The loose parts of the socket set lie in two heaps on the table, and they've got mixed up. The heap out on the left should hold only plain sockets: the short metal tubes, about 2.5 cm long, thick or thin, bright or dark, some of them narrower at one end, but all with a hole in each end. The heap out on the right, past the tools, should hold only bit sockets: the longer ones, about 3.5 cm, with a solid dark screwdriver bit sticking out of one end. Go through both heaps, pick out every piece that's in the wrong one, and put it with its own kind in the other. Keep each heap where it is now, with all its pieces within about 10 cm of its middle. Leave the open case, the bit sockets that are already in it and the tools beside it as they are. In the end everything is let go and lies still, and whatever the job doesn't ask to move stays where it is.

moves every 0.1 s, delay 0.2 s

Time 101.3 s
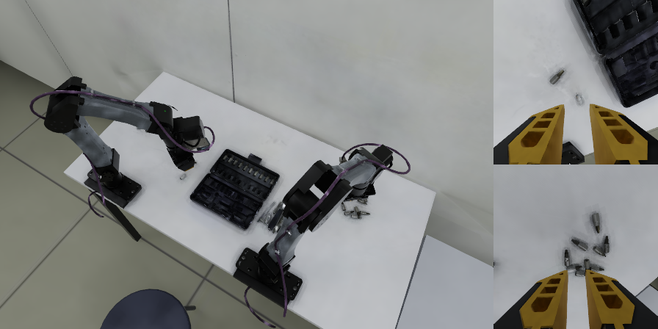C558 R586744367511599510599488509019 L448743400511599504553498415029

R505485506505500494500 L508507494496483493500
R505485506505500494500 L509506495498491493500
R505485506505500494500 L508506495498495494500
R505485506505500494500 L507503495498497495500
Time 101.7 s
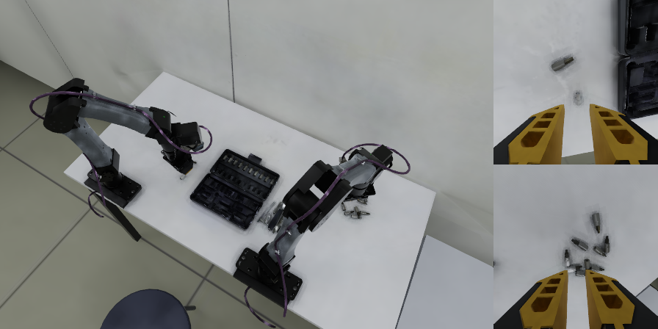C558 R586744367511599510599488509019 L445748399510599503574495433029

R505485506505500494500 L506501495498498496500
R505486505504501494500 L506500495498499497500
R504491503503501496500 L505500495498499497500
R503497501 L504500495498499497500
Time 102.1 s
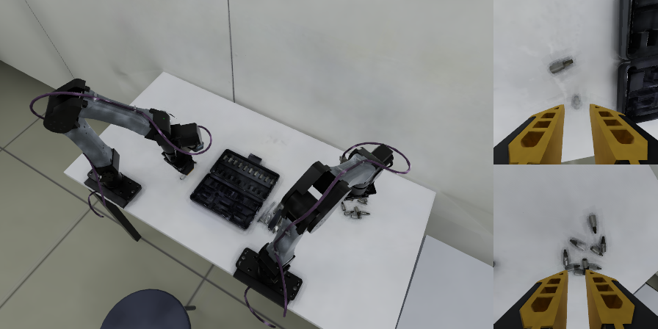C558 R587742368514598512599485508019 L446749399512599503576493435029

L504499495498499497500
L503499495
L503499495
L503499495
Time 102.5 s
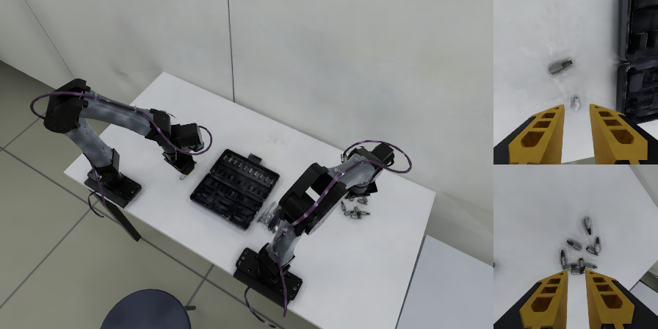C558 R588740369516598514598483508019 L447749399512599503576493435029

L503499495
L503499495
L503499495
L503498496
L502497498
L501497499
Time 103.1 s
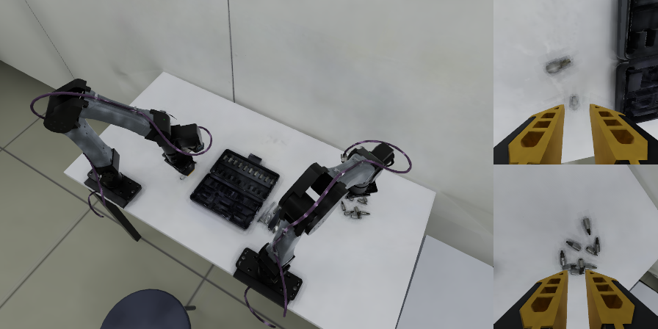C558 R588741369516598515598482507019 L447750398513599502576491436029

L501498499
L501498499
L501498499
L501497499
L501497499
L501497500
L501497500
L501497500
L501497500
L501497500
L500501498500501501500
L499506496500502503500
L497509496500502504500
L496513498500501506500
L494515500499500507500
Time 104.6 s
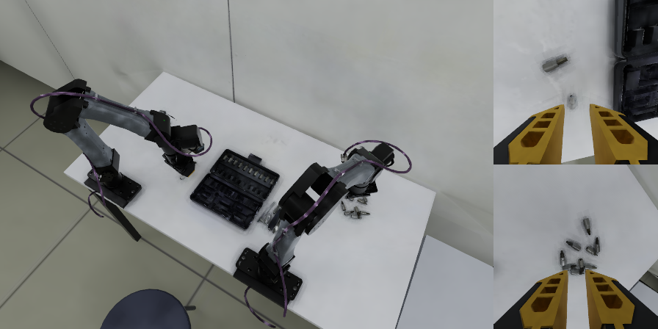C558 R588741369516598515598482507019 L447750397513599501576491435029

L493515500499500508500
L493514500499500507500
L494513500500500507500
L494511500500500506500
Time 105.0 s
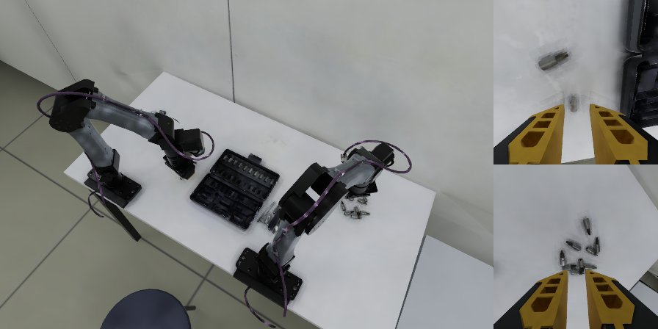C558 R588741369516598515598482507019 L446753397507600501576495435029

L494511500500500506500
L494511500500500506500
L493511500500500506500
L495509500500500505500
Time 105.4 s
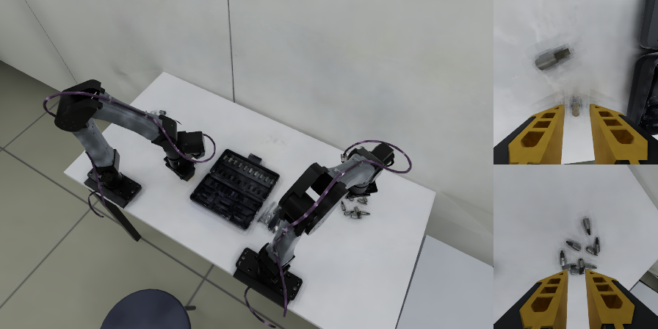C558 R588741369516598515598482507019 L445756397504600500576497435029

L496506501500500504500
L496505500500500503500
L497504500
L497504501
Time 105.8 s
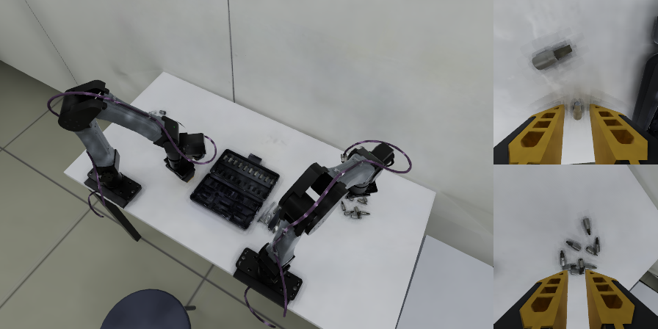C558 R588741369516598515598482507019 L444757397501600500576499435029

L496504501
L496504500
L496504500
L496504500
L496504500500500503500
L496504500
L496503501
L497503501
L497503500
L497503500
L497503501
L497503501
L497503500
L497503500
L497502501
L497502501
L497503500
L497503501
L497502501
L497502500
L497502500500500502479
L497502501500500502479
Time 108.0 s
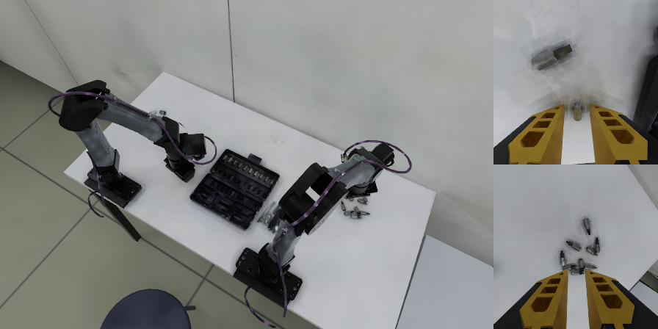C558 R588741369516598515598482507019 L444758397501600500576499435029

L497503501500500502490
L497502501
L497502501
L497502500
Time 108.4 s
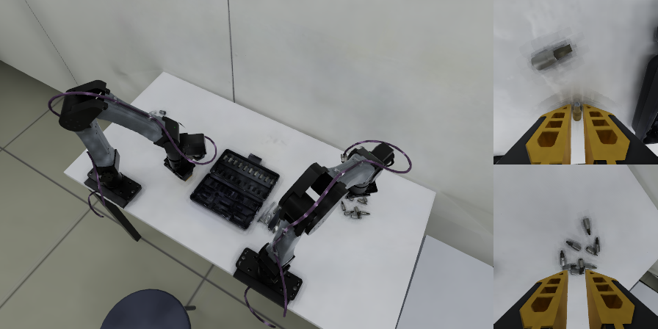C558 R588741369516598515598482507019 L444758397501600500576499435011

L497503500
L497503501
L497502501
L497503500
L497502500
L497502500
L497502501
L497503501
L497502501
L497502501
L497503501
L497502501
L497502501
L497502500
L497502501
L497502501
L497503500
L497503500
L497502501
L497502501
L497503500
L497503500
L497503501
L497502501
L497502501
R495492501499497500512 L502493501501500498490
R491485502498494500512 L507484502501500493490
R476481507498490500507 L512466502502501486491
R461476513497487500500 L516450503503501481491
R443476519497485499500 L501447521502504487491
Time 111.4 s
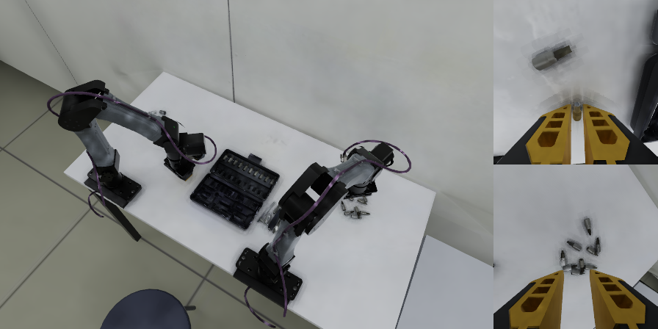C558 R587741369516598514598483509030 L445756397504600500576497435011

R430481519497485500500 L484452538502506496491
R420490516496485501500 L468468560502510504491
R417496513494487502500 L458481568502514506491
R417496513494487502500 L453490570501519508491
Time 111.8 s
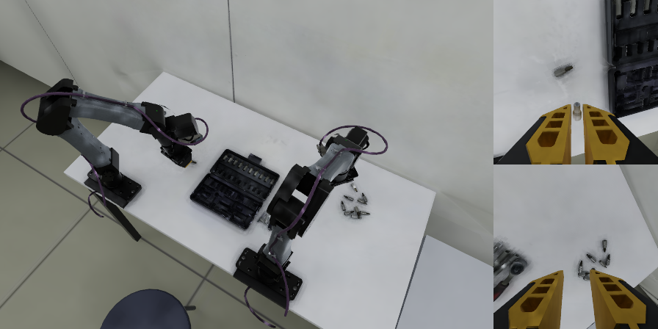C558 R569735378515598516594481527031 L446742405519598502575487435011

R419495514494488501500 L454491569500523507491
R420495513494488501500 L459491569500526506491
R422494514495488501500 L460494569500528507491
R424493517495488500500 L462496564499528506491
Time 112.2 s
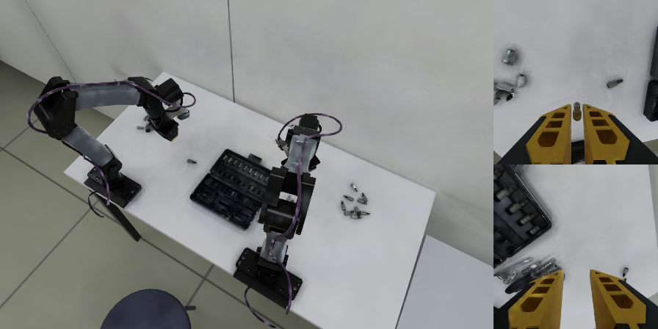C558 R541736386510599514587485547031 L431740430512599503573493432011

R425494521495488500500 L464497561499527506491
R424497521494487500500 L468507550499525506491
R425498519494487500500 L471517542499523507491
R425497519494486500500 L479529524499520507491
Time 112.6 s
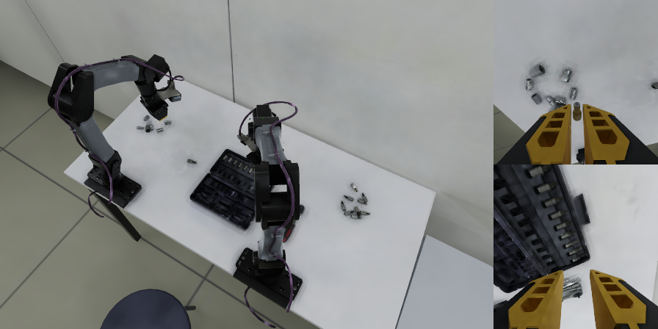C558 R513735394506599513576487564031 L420740452508600502560497420011

R425497518494486500500 L487534517500517506491
R424497517494486500500 L494532512502513504491
R425498515494486500500 L494533507502508503491
R430499512496486501500 L494528505501505502491
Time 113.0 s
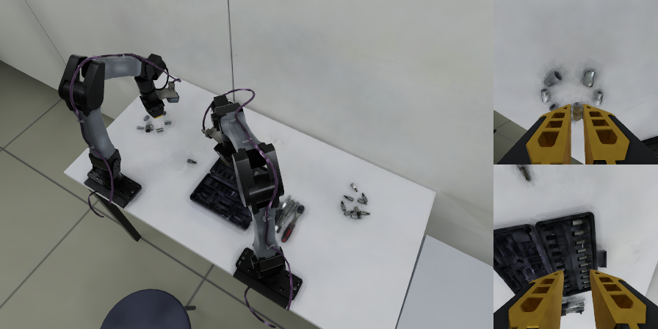C558 R487735404503599512563488577031 L415749459503600498546497411011

R435500510497486502500 L495522506502503502491
R443504507500486504500 L496514507502502502491
R446507507503486506500 L495509505
R459519503502486506500 L495506503
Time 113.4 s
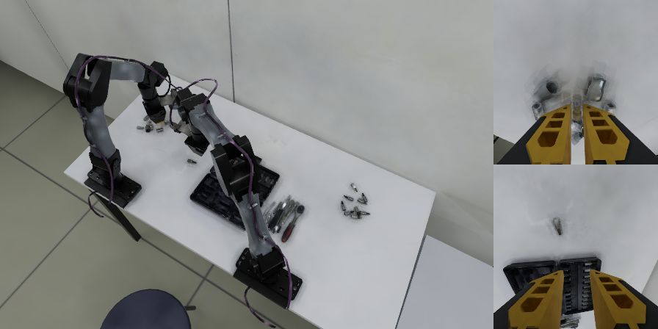C558 R463734412500599515550487586031 L414757460502600499543498410011

R466527506503485506500 L494505501
R476532508503488505500 L494505499499502502491
R485537505501489504500 L494505499498502503491
R488534503500492503500 L494505499498502503491
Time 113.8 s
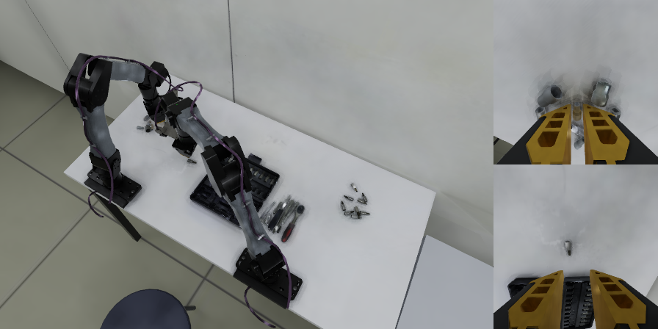C558 R452739413495598518540486591031 L415757461503600501543500409011

R489528503500494503500 L494505499498501503491
R489518504500495504500 L493504499498501503491
R490511503500496504500 L494504499499501502491
R491508501499496503500 L494504499499501502491
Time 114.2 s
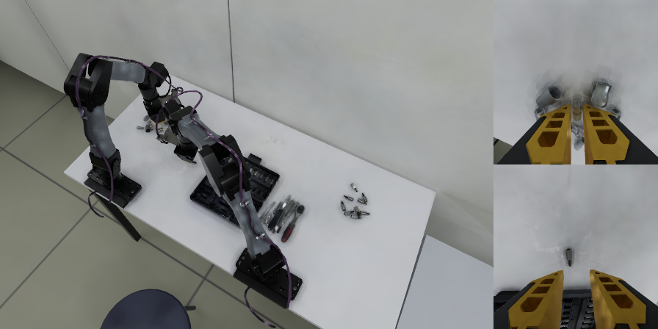C558 R452747413494598518535485592031 L415757461503600500542499409011

R493508500499497502500 L494504499499501502491
R493509499498497502500 L494504500499501502491
R493509498498497502500 L494503500499501502491
R493509498498497502500 L494503500499501502491
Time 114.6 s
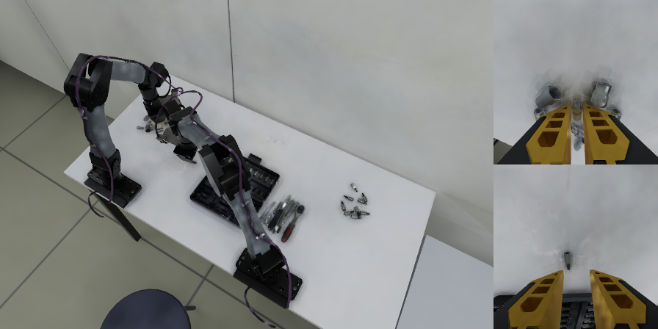C558 R451747414493598519535485592031 L415758461503600501542499409011

R493509498498497502500 L494503499498501502491
R494509498498497502500 L494503500
R494509498498497502500 L494503500
R495508498498497501500 L494503500
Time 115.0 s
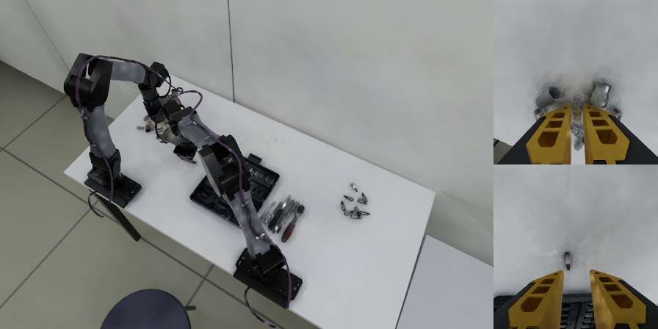C558 R451748414492598519535485593031 L415758461503600501542499409011

R495507498498498501500 L495503500
R495506498 L494503499
R495505498 L495503499
R495505498 L495503499
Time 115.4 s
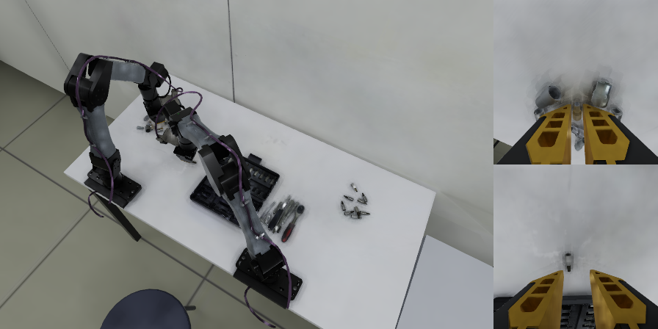C558 R450748414492598519534485593031 L415758461503600500541499409011

R495505498 L495503499
R496504499 L495503499
R496502499 L495503499
R496502499 L495503499
R496502500 L496503499
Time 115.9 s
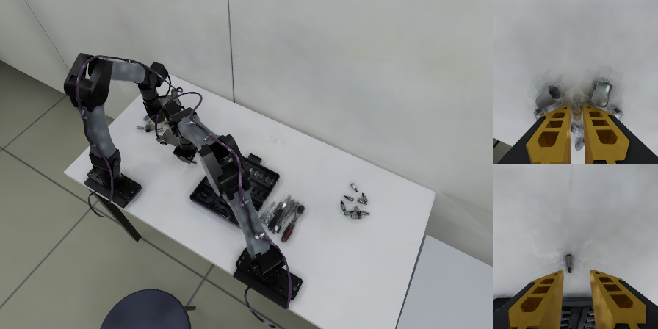C558 R450749414492598518534486593031 L414758461503600500541499409011

R496502500 L496503499
R496502499 L497503499
R496502499 L497502499
R496502500 L497502499
R496502500 L497502499
R494504499 L498495501502500501514
R491506498499497501500 L499487504504500499509
R491507497499497501500 L499477505508500498506
R490508497499497501500 L499468505511500496500
